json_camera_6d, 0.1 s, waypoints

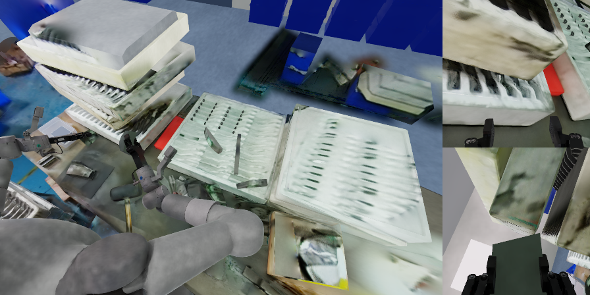R -361 -31 727, -48 -84 25, 13 22 97, 40. L -641 -63 866, 74 -25 62, 67 15 -73, 56. Camera 888, 1 -53 -85
{"right": {"position": [-0.361, -0.031, 0.727], "rotation": [0.868, -0.497, -0.001, 0.126, 0.218, 0.968], "gripper": 0.040}, "left": {"position": [-0.641, -0.063, 0.866], "rotation": [-0.091, -0.957, -0.274, 0.666, 0.146, -0.731], "gripper": 0.056}}

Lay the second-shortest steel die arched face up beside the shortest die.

{"right": {"position": [-0.365, -0.028, 0.724], "rotation": [0.862, -0.507, 0.008, 0.116, 0.213, 0.970], "gripper": 0.000}, "left": {"position": [-0.580, -0.039, 0.828], "rotation": [-0.238, -0.960, -0.149, 0.485, 0.015, -0.874], "gripper": 0.058}}
